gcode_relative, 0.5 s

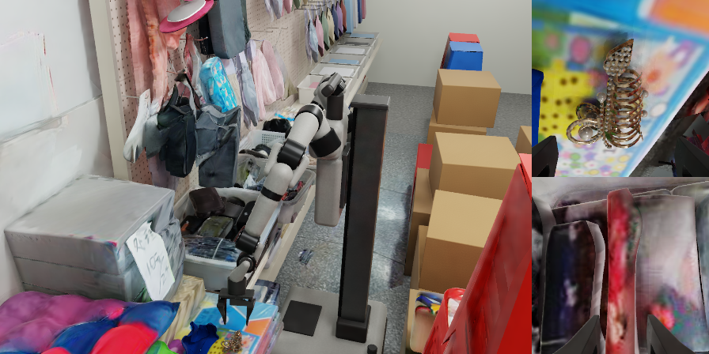R 231 -197 721, 3 26 -97, 99 -16 -1, 25. L 146 626 694, -7 30 -95, -98 -22 0, 63. Camera -287 1737 1750, 26 -86 -43, -96 -29 0

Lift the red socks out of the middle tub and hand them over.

T1 G91 G1 X2.0 Y9.9 Z-39.7 A0.3 B-0.3 C-0.4 S25.6
T2 G91 G1 X-3.7 Y16.6 Z-42.8 A0.1 B-0.4 C0.9 S55.7
